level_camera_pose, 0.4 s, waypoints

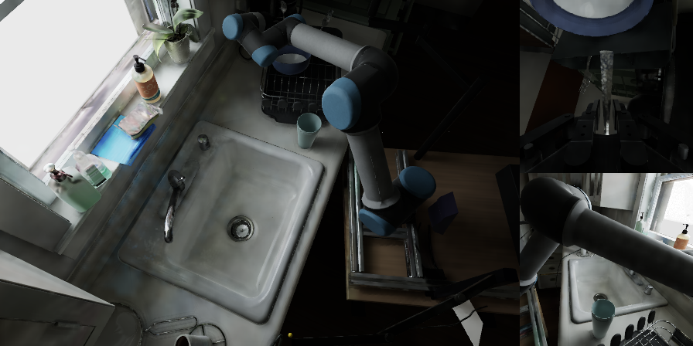R 85 871 1092, 60 45 66, -79 21 58, 16. Camera 1142, 0 89 45, 100 0 0
R521718523560545566421521558016

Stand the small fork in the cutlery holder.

R533719540570531564432500574000
